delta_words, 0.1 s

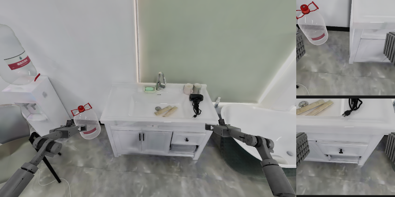R 423 731 563, -2 66 75, 100 1 2, 81. L -433 729 548, 1 66 75, 100 -1 0, 81. Base. Camera 945, 1 67 74, 100 -1 0

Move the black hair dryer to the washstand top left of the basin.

R right 0 L right 0 B510501501
